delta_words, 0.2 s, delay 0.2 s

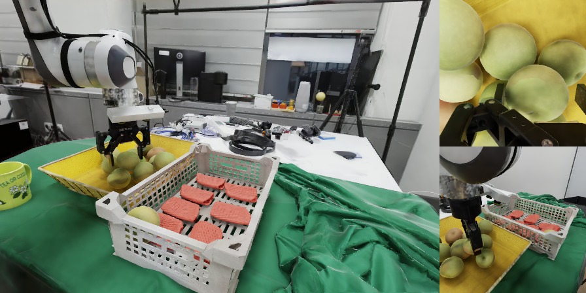R -265 275 590, 0 100 0, -72 0 -70, 81. Camera 357, 2 34 94, 100 -5 0

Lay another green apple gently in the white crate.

R right 1 down 4 away 4 tipaway 0 open 1
